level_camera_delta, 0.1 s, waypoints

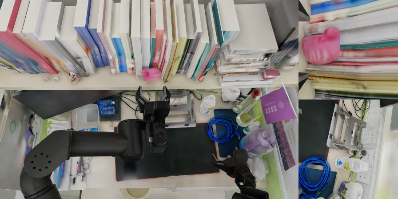R 341 1072 222, -21 60 77, 96 -3 28, 107. L 11 761 388, -8 12 99, 99 14 6, 82. Camera 1295, 0 91 41, 100 0 0

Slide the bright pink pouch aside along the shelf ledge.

L501501501500500500499
